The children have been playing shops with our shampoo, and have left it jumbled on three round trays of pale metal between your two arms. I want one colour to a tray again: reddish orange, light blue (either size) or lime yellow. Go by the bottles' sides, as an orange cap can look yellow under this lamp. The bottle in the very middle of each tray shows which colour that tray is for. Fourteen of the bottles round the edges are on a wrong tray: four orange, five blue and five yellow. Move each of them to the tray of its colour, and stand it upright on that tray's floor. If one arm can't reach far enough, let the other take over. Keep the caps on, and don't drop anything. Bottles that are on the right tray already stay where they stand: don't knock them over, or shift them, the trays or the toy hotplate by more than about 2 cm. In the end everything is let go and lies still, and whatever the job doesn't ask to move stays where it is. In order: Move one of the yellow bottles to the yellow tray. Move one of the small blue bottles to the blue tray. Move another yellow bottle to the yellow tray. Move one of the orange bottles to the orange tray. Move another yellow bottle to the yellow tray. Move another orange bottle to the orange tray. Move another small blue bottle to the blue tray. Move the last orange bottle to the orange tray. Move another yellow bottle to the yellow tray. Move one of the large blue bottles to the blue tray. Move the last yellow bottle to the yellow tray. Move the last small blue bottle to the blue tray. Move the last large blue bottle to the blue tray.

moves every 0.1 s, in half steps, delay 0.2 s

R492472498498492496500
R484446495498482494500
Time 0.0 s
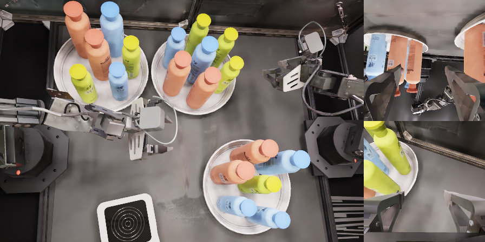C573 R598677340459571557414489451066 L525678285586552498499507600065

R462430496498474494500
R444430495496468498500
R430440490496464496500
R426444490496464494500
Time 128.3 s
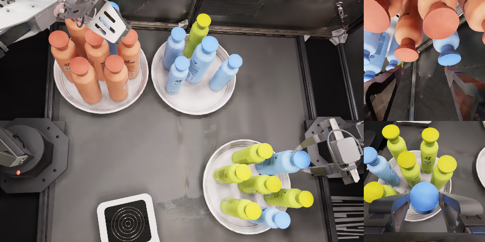C573 R601661269439577481530500405043 L487649347538582542427500568064

R490406497498500508490
R492442496498498506490
R494468496498498506490
R494474496498500506490
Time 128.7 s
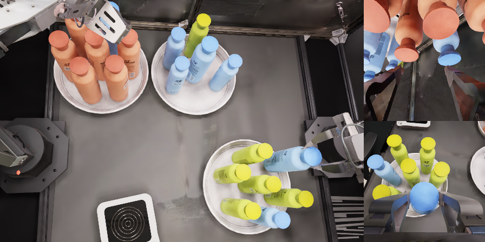C573 R601651269440578482530500405043 L487649347538582542427500568064

R494474496498500508490
R494472496498500508490
R496480496498498506490
R498486498
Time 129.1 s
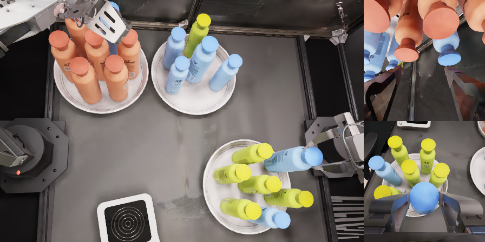C573 R601649269440578481530500405043 L487649347538582542427500568064

R498492500
R498496500
hold
hold
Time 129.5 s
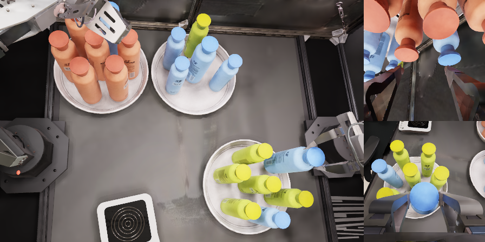C573 R601648269439577481530500405043 L487649347538582542427500568064

R501500528500512500490
R503500556500524500490
R498500580500534500490
R496508588502540498490
R484510585502538496490
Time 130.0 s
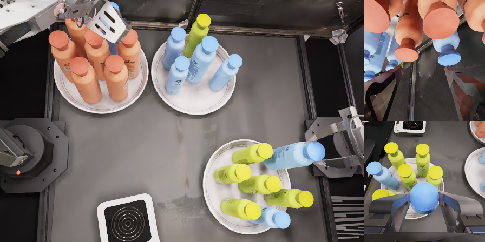C573 R600646274436576485523500403043 L487649347538582542427500568064

R474510579500534496490
R458508572500530498490
R447502565500526500490
R437502557500520500490
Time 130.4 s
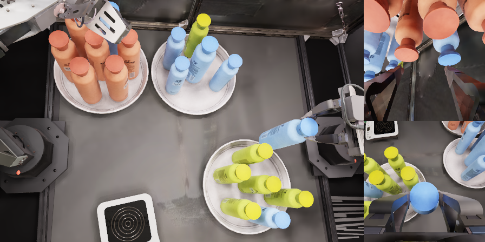C573 R597647288435576500501500400043 L487649347538582542427500568064

R433500553500516498490
R429500548500514500490
R428498544500512500490
R428498542500510500490
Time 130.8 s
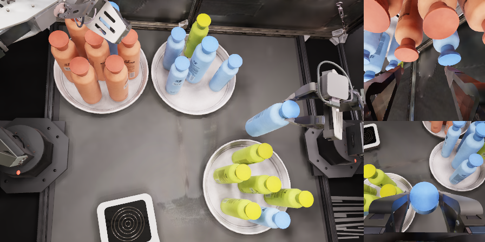C573 R586647298436576508489501401043 L487649347538582542427500568064

R428500542500508500490
R426498542500508502490
R428498542500508502490
R428496542500508502490
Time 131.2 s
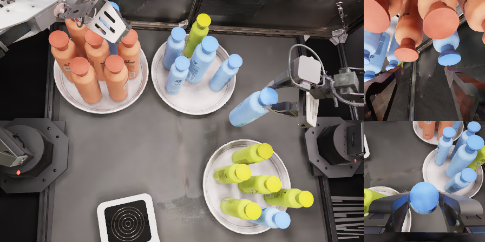C573 R573647305437577511483501401043 L487649347538582542427500568064

R428494542500506500490
R430494542500506500490
R432494545500506502490
R434494547500508502490
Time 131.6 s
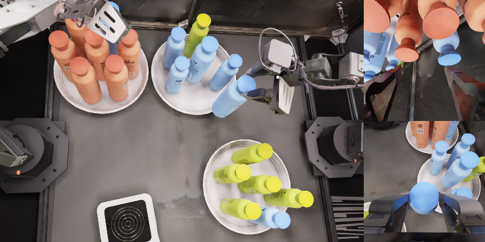C573 R560648313438577514479501402043 L487649347538582542427500568064

R438494547500508502490
R452506538500506502490
R469518528
R485530515
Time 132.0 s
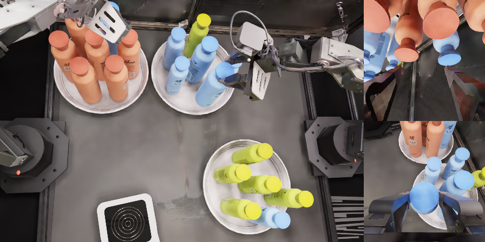C573 R548649320438577516476501403043 L487649347538582542427500568064

R494528506
R502528500
R506530498
R508526498
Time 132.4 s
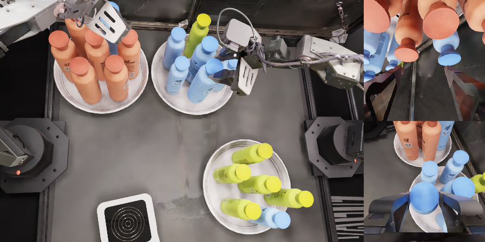C573 R544654324437576517474500403043 L487649347538582542427500568064

R510522499
R510520499
R510520497
R508518498
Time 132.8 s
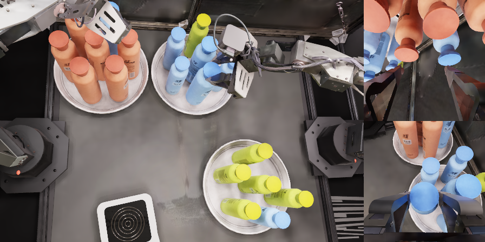C573 R544658324437576517474500403043 L487649347538582542427500568064

R510520499
R510512499
R510506499
R510502501
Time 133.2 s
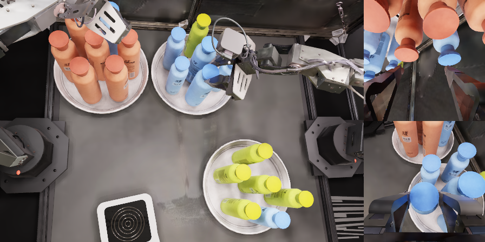C573 R544661323437576517474500403043 L487649347538582542427500568064

R510504501
R510502499
R510502497
R508502496
R508502498
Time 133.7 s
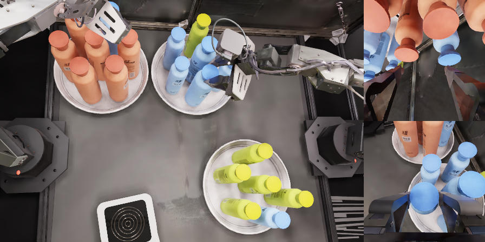C573 R544661323437576517474500403043 L487649347538582542427500568064

R508502498
R506502500
hold
hold
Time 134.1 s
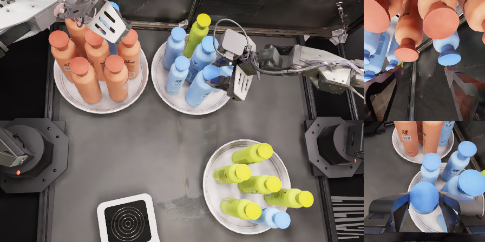C573 R544661323437576517474500403043 L487649347538582542427500568064

hold
R500502500500500498524
R500502500500500498524
R498500500500500500520
hold
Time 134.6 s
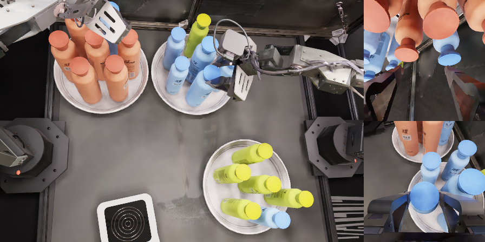C573 R545661323438576517474500403053 L487649347538582542427500568064

R496498500
R496498500
R498498502
R510462499500496500500
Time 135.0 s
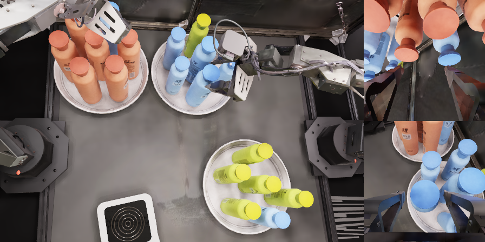C573 R545661323438577517474500403065 L487649347538582542427500568064

R520426495502494502500
R522400501502486504500
R521394513502480506500
R512422541500482506500
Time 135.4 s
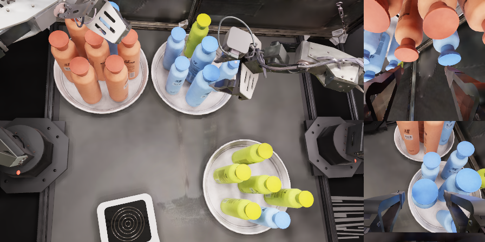C573 R547656322438577515478501403065 L487649347538582542427500568064

R501448564500488506500
R494470576498488506500
R492488580498488504500
R490500580498486504500
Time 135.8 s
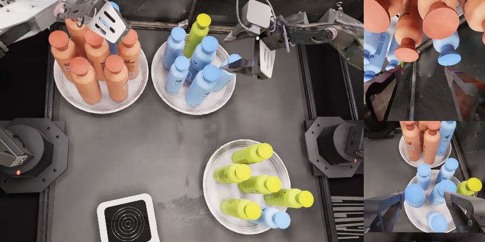C573 R549643330434575509488502401065 L487649347538582542427500568064

R488506579498484504500
R486516575496484504500
R488520573496484506500
R488526570496484506500
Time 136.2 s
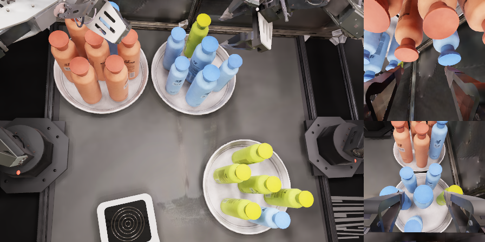C573 R548643345432574503498503400065 L487649347538582542427500568064

R490528570496484504500
R489530560496486504500
R490530548498488504500
R490520530498492504500
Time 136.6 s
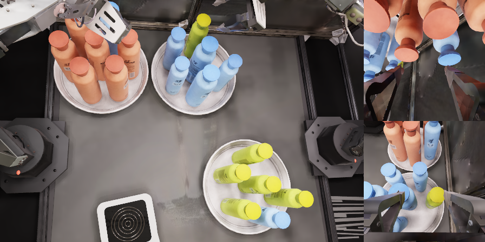C573 R547648357431572497506502400065 L487649347538582542427500568064

R489518515498492504500
R488520507498492504500
R490520507498492502500
R490514505498492502500
